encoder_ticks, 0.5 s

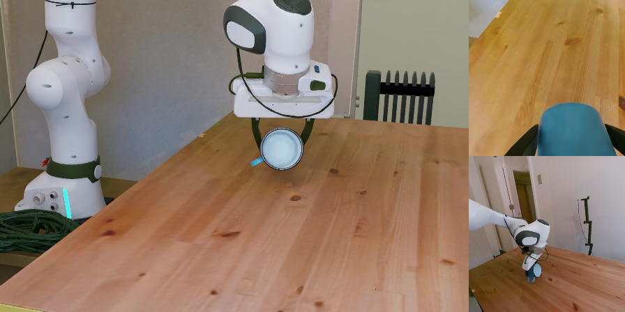R joints -4 3 -11 -120 22 111 -84, 508 -48 72, -11 38 -92, 97 25 -1, 82. Camera 726 -1321 466, -23 92 -31, 97 24 0
2006,2086,1927,688,2301,3308,1097,82

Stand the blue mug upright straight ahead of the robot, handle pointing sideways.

2062,1983,1995,596,2047,3447,1174,66
